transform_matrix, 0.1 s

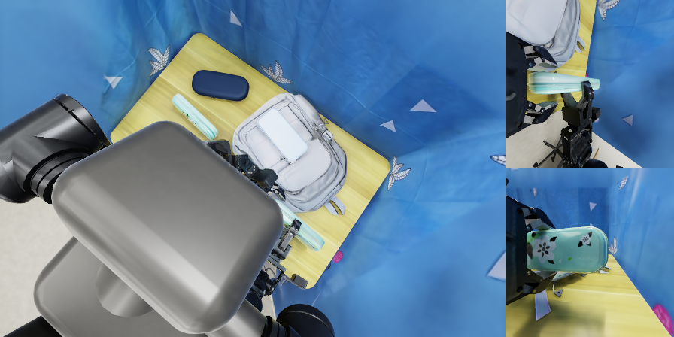R 163 -206 113, 97 6 -25, -25 -6 -97, 79. L 162 -124 123, -15 -90 -41, -97 5 24, 71. Camera 138 -40 893, 10 8 -99, 64 -77 0
right matrix: 0.076 -0.246 0.966 0.163 -0.996 -0.062 0.063 -0.206 0.044 -0.967 -0.250 0.113; gripper: 0.079
left matrix: 0.197 -0.969 -0.149 0.162 -0.436 0.049 -0.899 -0.124 0.878 0.242 -0.413 0.123; gripper: 0.071

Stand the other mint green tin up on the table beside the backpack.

right matrix: 0.076 -0.245 0.967 0.163 -0.996 -0.062 0.062 -0.206 0.045 -0.967 -0.249 0.113; gripper: 0.072
left matrix: 0.196 -0.969 -0.150 0.160 -0.437 0.051 -0.898 -0.130 0.878 0.242 -0.414 0.120; gripper: 0.066
